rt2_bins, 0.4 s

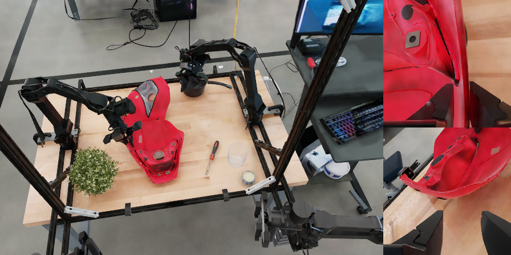R 98 -119 195, -75 55 -37, 66 60 -45, 25. L -109 152 96, -45 -35 -82, -5 93 -37, 7. Camera -888 5 1172, 61 -10 -79, -16 -99 0

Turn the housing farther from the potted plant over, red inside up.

0 128 128 128 128 128 128 172 128 128 124 128 128 128 255
